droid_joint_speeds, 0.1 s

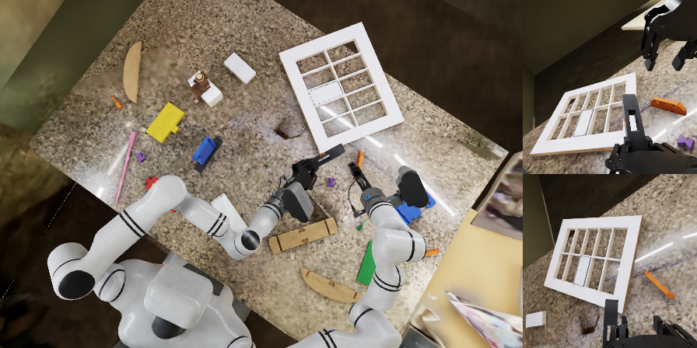R joints 56 72 -85 -67 -111 -92 230, 518 -228 191, 45 29 -85, -36 -81 -47, 40. L joints -97 -111 145 77 158 78 -247, 489 -120 127, 83 -19 -53, -45 -79 -42, 26. Camera 292 -54 1163, 10 5 -99, 48 -88 1

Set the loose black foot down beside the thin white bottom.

[0.26, 0.09, -0.09, 0.35, -0.09, 0.03, 0.11, 0.37, -0.12, -0.06, 0.00, -0.14, 0.01, 0.00, 0.04, 1.00]
